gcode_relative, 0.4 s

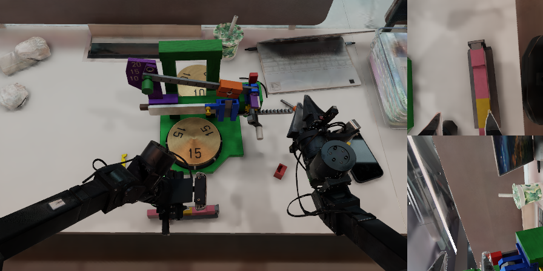R 461 -183 238, 99 16 -2, -7 26 -96, 27. L 263 59 84, 17 -48 -86, -98 -10 -14, 32. Camera 17 -5 862, 48 4 -88, 11 -99 1

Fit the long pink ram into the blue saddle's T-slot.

T1 G91 G1 X0.1 Y0.1 Z-0.3 A0.0 B0.0 C0.0 S26.2
T2 G91 G1 X-3.7 Y-1.4 Z0.2 A-0.7 B4.2 C2.4 S30.6
